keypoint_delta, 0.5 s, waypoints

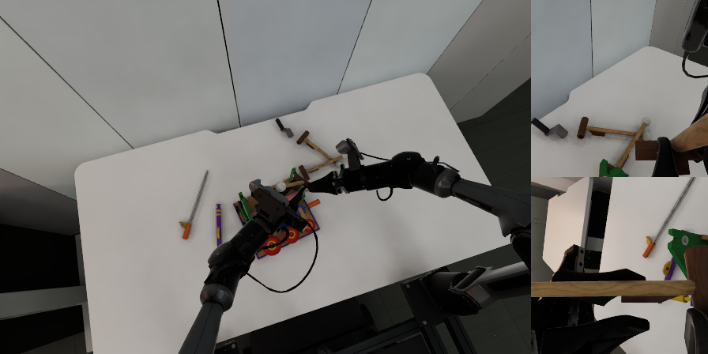R 122 675 193, -88 47 -6, 43 84 32, 15. L 75 643 179, 64 25 73, 77 -16 -61, 23. Camera 916, 0 95 31, 100 0 0

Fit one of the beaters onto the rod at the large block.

R500500500506512504493486494 L496499496501499500493501504
